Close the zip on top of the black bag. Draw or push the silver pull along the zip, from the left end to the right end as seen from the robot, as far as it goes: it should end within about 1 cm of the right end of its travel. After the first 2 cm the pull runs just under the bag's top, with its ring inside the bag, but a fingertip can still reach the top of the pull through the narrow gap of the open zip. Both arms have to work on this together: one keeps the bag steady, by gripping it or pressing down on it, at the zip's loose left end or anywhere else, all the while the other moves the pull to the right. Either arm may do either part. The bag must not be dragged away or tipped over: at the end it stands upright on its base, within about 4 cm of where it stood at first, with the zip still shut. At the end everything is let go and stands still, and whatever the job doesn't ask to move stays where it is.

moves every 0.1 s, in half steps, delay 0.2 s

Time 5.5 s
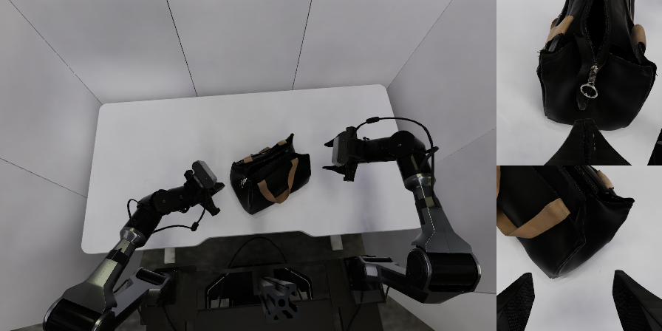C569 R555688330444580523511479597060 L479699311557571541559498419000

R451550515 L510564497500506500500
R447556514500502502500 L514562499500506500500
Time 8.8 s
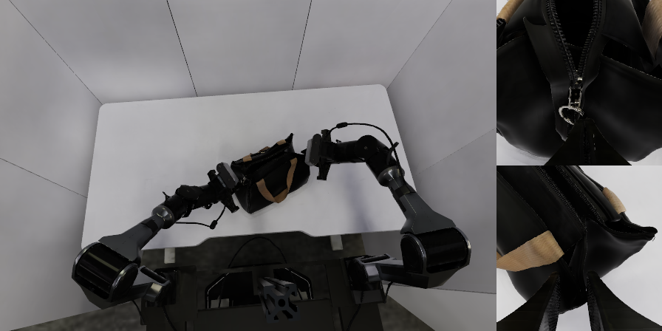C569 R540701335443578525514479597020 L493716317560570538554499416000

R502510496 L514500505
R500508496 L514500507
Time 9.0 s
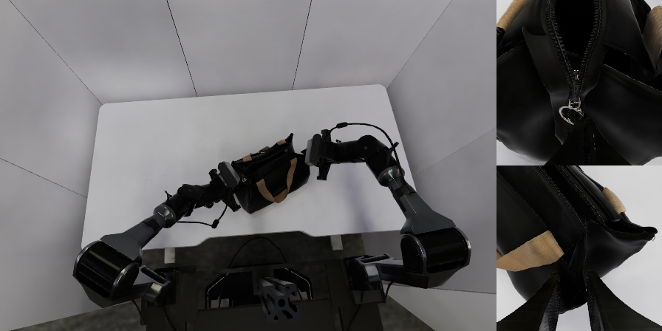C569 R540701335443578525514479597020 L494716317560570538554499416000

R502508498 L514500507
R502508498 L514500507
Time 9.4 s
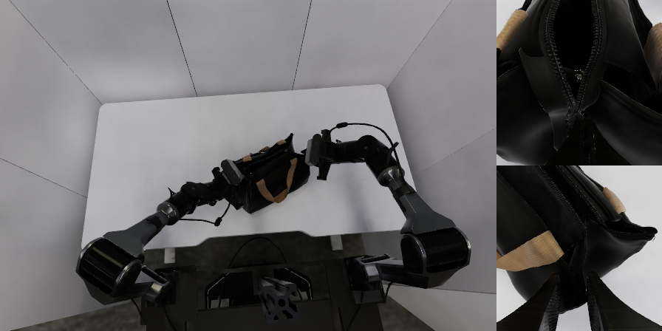C569 R540701335443578525514479597020 L496716319561570538554499416000

R502508496 L509498509
R502508496 L506498506
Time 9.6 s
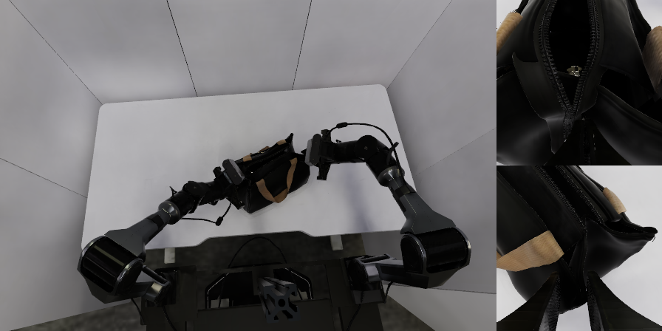C569 R540701335443578525514479597020 L497716319561570537554498416000

R500508496 L504498506
R500508496 L504498504
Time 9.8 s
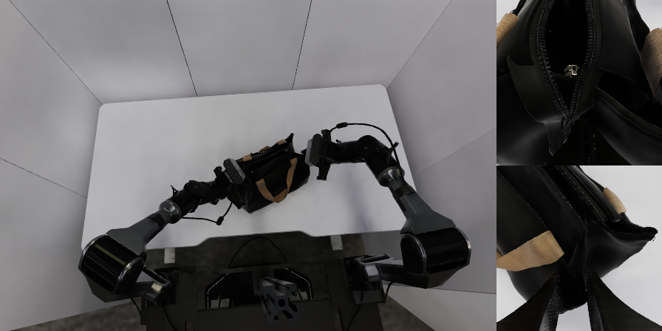C569 R541701335443578526514479597020 L497716319561570537554498416000

R500508496 L504498504
R500508496 L504498504
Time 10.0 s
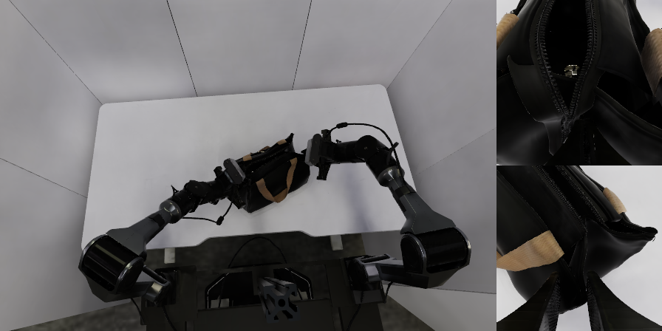C569 R541701335443578526514479597020 L497716319560570537554498416000

R500508496 L504498504
R500508496500494498490 L504498502
R500508494500494498490 L504496502
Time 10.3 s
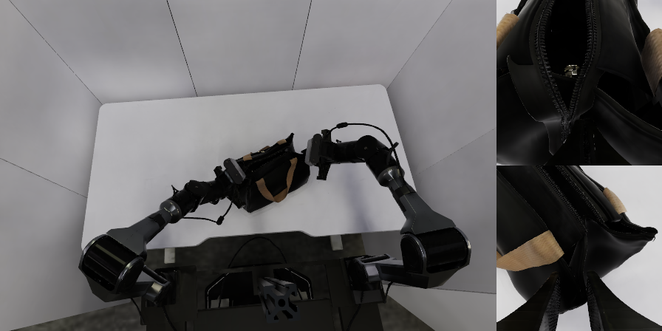C569 R541701335443578526515479597020 L497716319560571538554499416000

R500508494500494496490 L504496502
R500508494500494496490 L504498500
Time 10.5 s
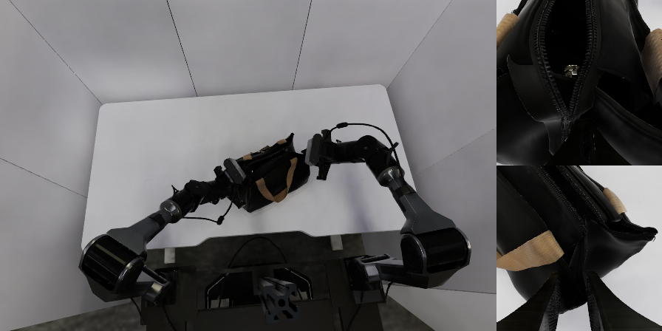C569 R541701335443578526515479597020 L497716319560571538554499416000

R498508494500494498490 L504498500
R498508494500494498490 L504498498
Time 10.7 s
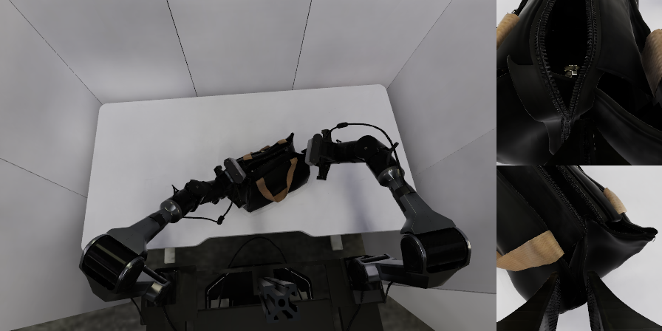C569 R541701335443578526515479597020 L497716320560571538554499416000

R500508494500494496490 L489494487500504500500
R500506494500494496490 L476490474
R498508494500494498490 L460466471499504508500
R498508494500494498490 L446446472499506514500
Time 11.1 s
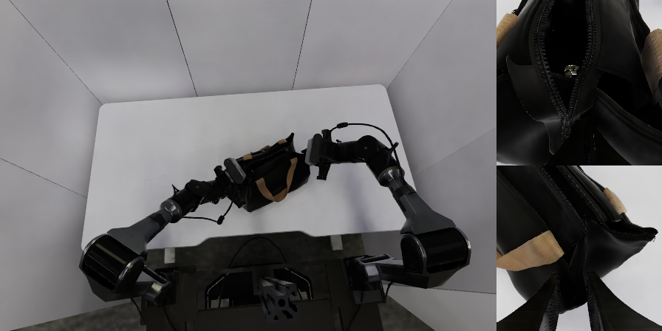C569 R541701335443578526515478597020 L497716319560571538554500416000

R500506494500494496490 L440428494499506520540
R500508494498494496490 L441416514499506522540
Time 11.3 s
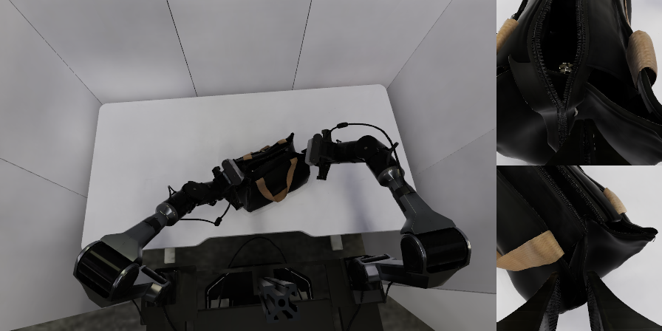C569 R541701335443578526515478597020 L495712317560571537552501415000

R500508494498494498490 L451422541498504524540
R498506494498494498490 L460434557496504526540
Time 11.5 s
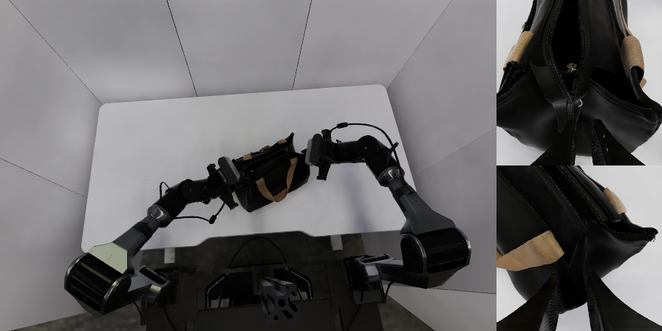C569 R541701335443578526515478597020 L491706318557574536550504413021

R500506494500494498490 L484462559497502522540
R500506496500494498490 L499490550495500516539
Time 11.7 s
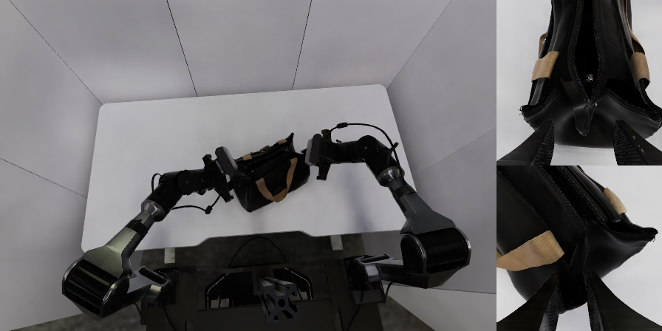C569 R541701335443578526515478597020 L489698322554577534547507412053

R500506496500494496490 L506508536493500512523
R500506496 L514510523496500506509
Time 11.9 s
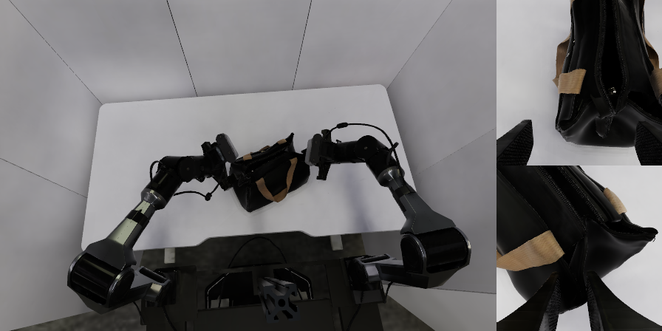C569 R541701335443578526514478597020 L488694328550580534546509412084

R500506498 L517510513
R500506498 L515510509
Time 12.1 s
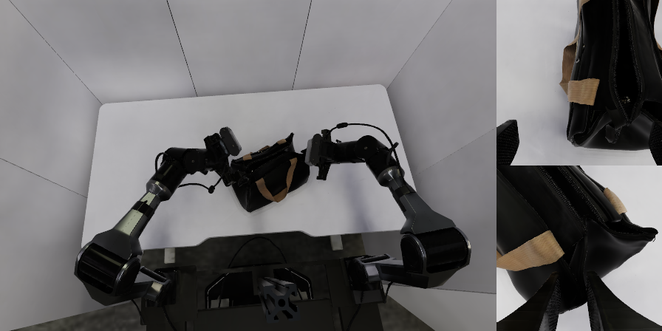C569 R540701335443578526514478597020 L490694331548581533546509412099

R500506498 L512508507
R500506496 L504506506
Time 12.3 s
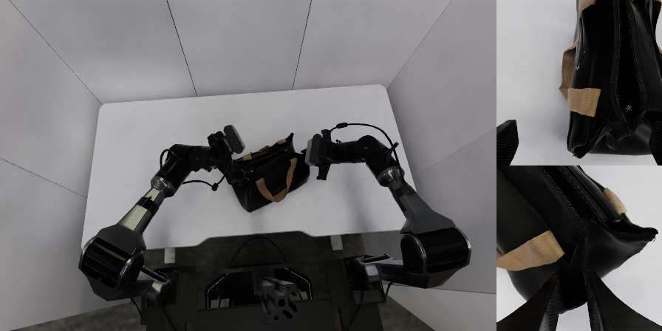C569 R540701335443578526514478597020 L492695332548582533545509411100

R500504498 L502504506
R500506496 L503504508
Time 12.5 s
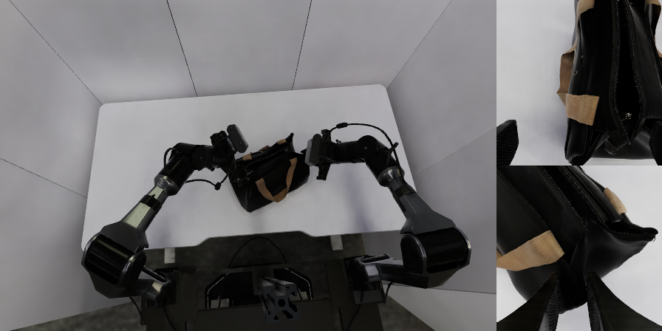C569 R540701335443578526514478597020 L493695332548582532545508411100

R500506496 L505504508
R500506498 L507504509
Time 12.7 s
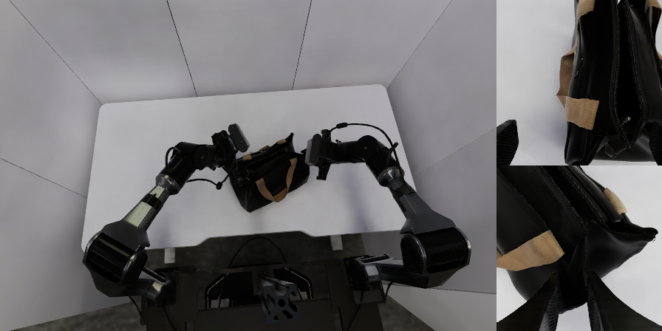C569 R540701335443578526514478597020 L494695333548582532545508411100

R500506498 L502504506
R500504496 L498504504
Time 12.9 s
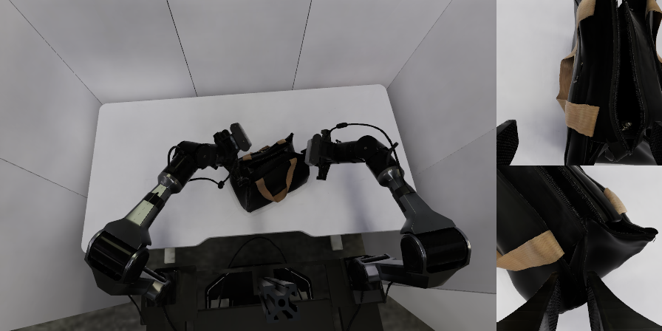C569 R540701335443578526514478597020 L496695333548582532545508411100

R502506496 L492504503
R502506498 L492504503
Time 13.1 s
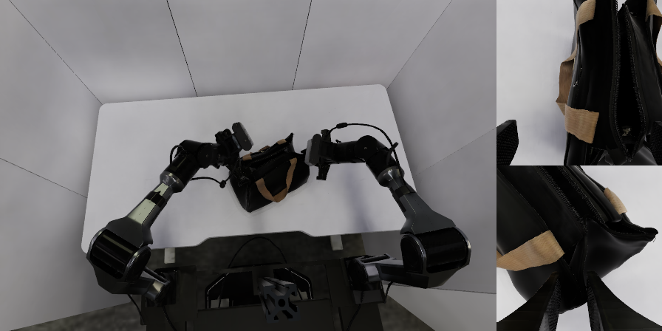C569 R540701335443578526514478597020 L496695334548582532545508411100

R502504498 L492504501
R502504498 L492504501
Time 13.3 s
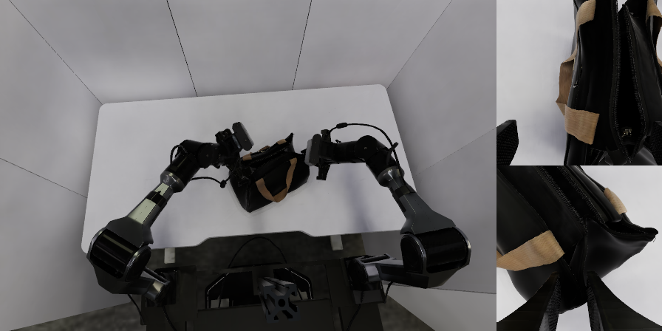C569 R540701335443578526514478597020 L497695334548582532545509411100

R502506498 L492504501
R502504498 L492504501
R502504498 L494504502
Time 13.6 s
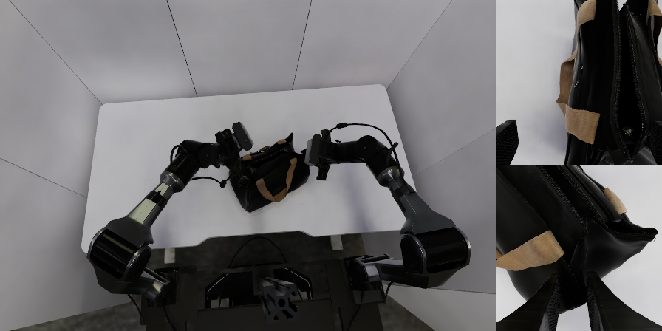C569 R540701335443578526514478597020 L496695334547582532545509411100

R502504498 L496502500
R502506498
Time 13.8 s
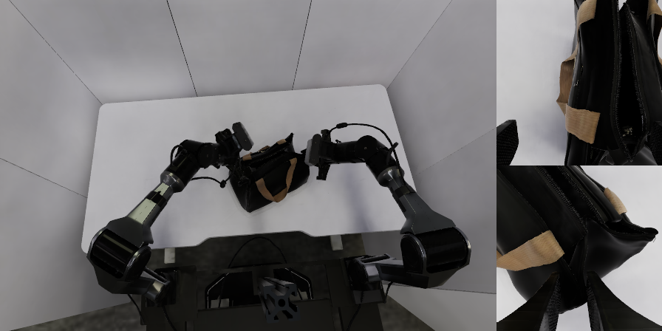C569 R540701335443578526514478597020 L496695334547582532545509411100

R502504498
R502504498
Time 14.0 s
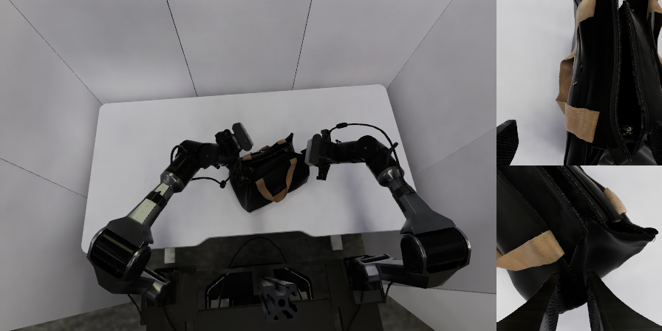C569 R540701335443578526514478597020 L496696334547582532545509411100

R502504498
R502506498 L497504510
R502506498 L497508516500502502500
R502504498 L499520518
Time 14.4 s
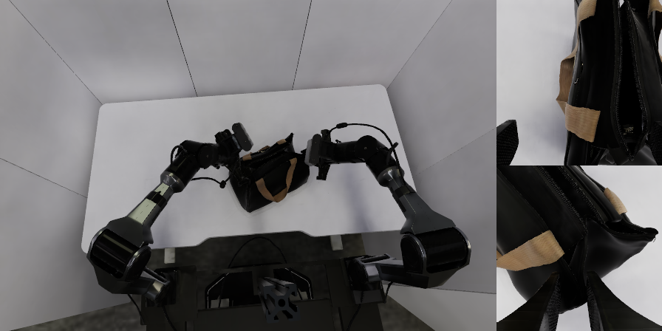C569 R540701335443578526514478597020 L496696334547582532545509411100

R502506498 L503528514
R502506498 L505524508
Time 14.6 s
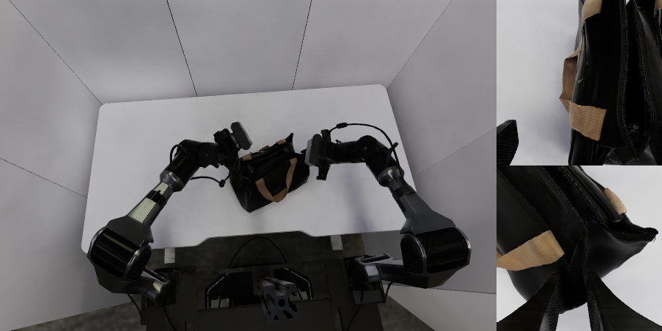C569 R540701335443578526514478597020 L495697335546583532546509412100

R502506498 L506522504
R502506498 L506522500
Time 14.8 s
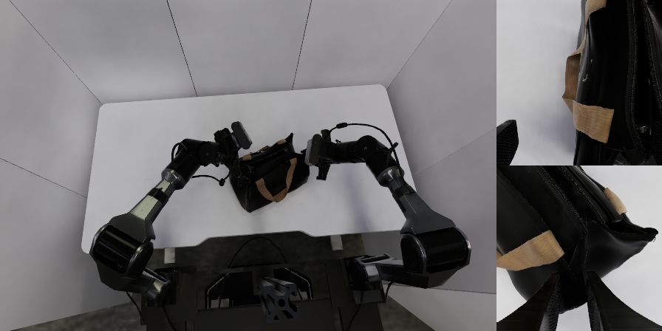C569 R540701335443578526514478597020 L495699336546583532545510411100

R502504498 L506524500
R502504498 L504520500
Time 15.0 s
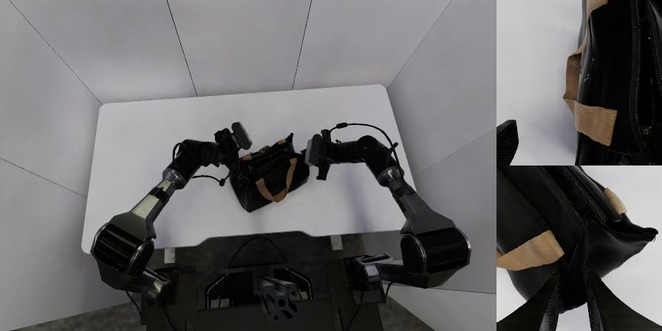C569 R540701335443578526514478597020 L495700337546583533545510411100

R502506498 L504520500
R502504498 L504520498
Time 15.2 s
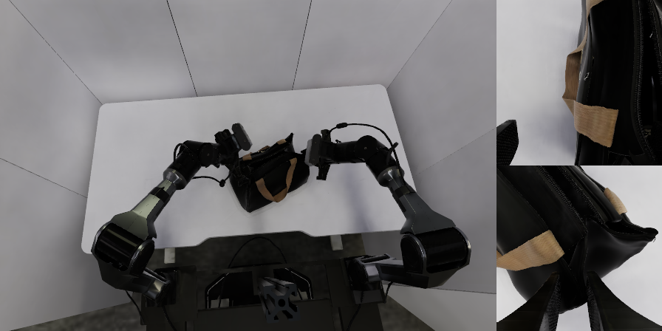C569 R540701335443578526514478597020 L495701337546583533545510411100

R502504498 L506518498
R502506498 L506514498
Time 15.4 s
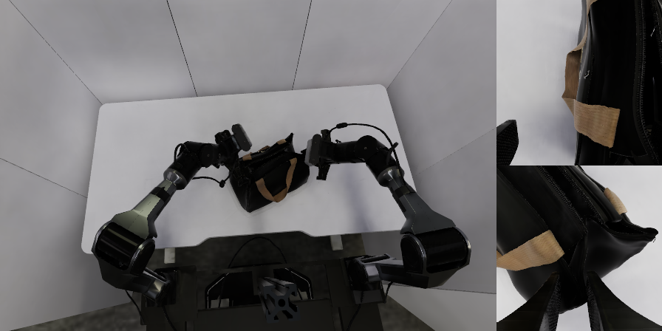C569 R540701335443578526514478597020 L495702337546583533545510411100

R502504498 L504510498
R502504498 L504510498
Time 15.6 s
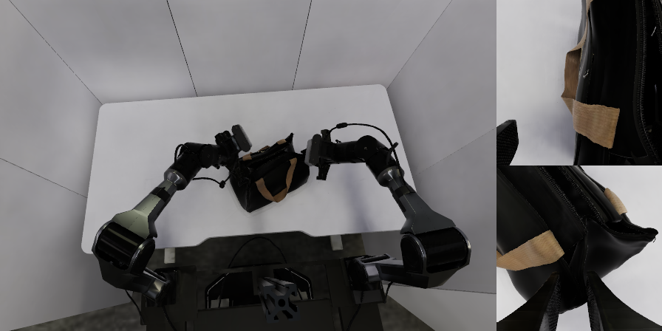C569 R540701335443578526514478597020 L495703337546583533545510411100

R502506498 L504510498
R502504498 L504508498
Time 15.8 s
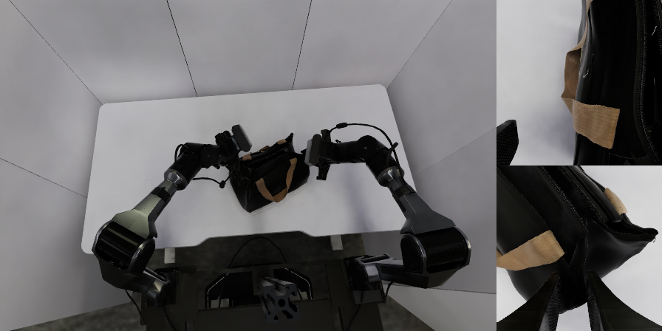C569 R540701335443578526514478597020 L495703337546583533545510411100

R502504498 L502508500
R502506498 L500508500
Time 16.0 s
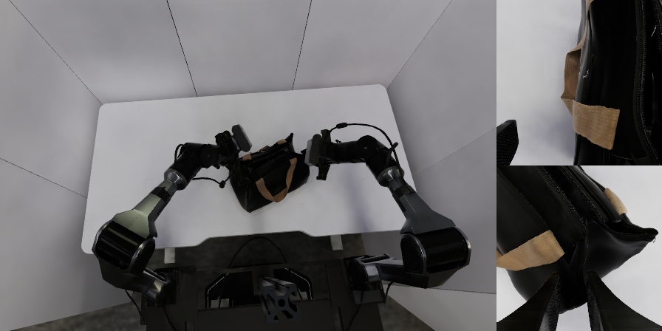C569 R540701335443578526514478597020 L495703337546582533545510411100

R502504498 L500508500
L500506498
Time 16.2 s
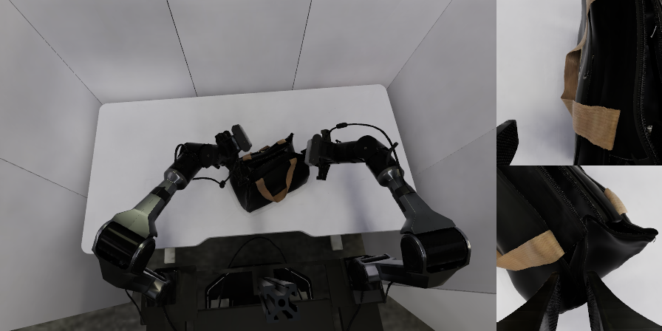C569 R540701335443578526514478597020 L495703337547582533545509411100

L500504498
hold
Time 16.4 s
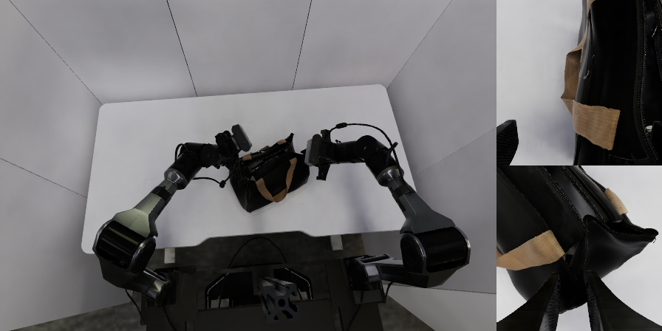C569 R540702335443578526514478597020 L495704337547582533545509411100

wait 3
L504504498498502500500
L506506498498504502500
L510504501
L512504501
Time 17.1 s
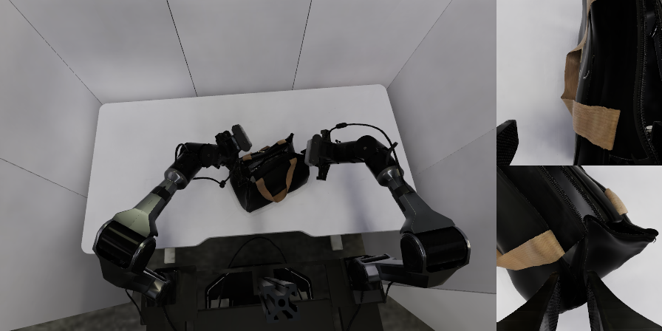C569 R540702335443578526513478597020 L495704337547582532545509411100

L514502503498504500500
L516500505
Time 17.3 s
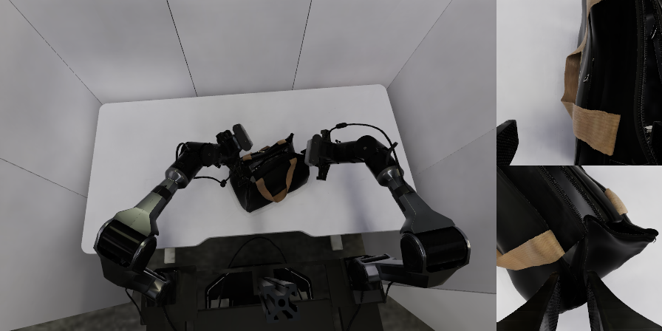C569 R540702335443578526513478597020 L496703338547582532545509411100

L522498507500506500500
L525494510502508498500
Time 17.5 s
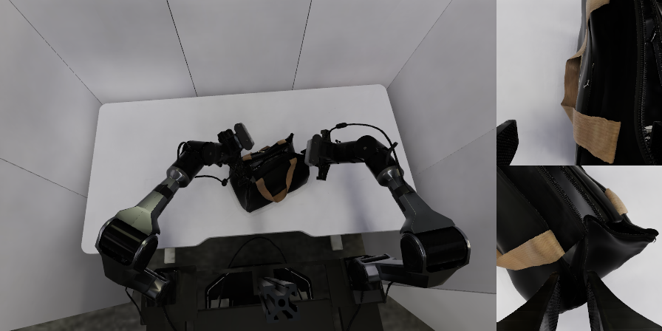C569 R540702335443578526513478597020 L497703338548582532544509411100

L531492512502508496500
L533490512502510496500
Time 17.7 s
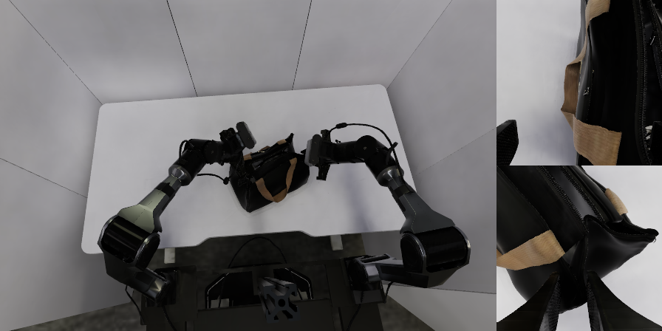C569 R540702335443578526513478597020 L499703339548581532543509410100

L535490514502510496500
L535490514502510496500
